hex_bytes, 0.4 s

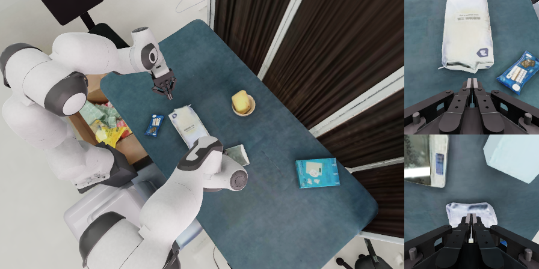R 31 1078 216, -26 87 42, -85 0 -53, 1. L -161 1069 506, 25 86 -44, -86 -1 -50, 1. Camera 1189, 0 96 28, 100 0 0

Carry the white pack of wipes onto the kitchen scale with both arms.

7F97FB7F7800800800FEC7FD7FD806800800800FFF
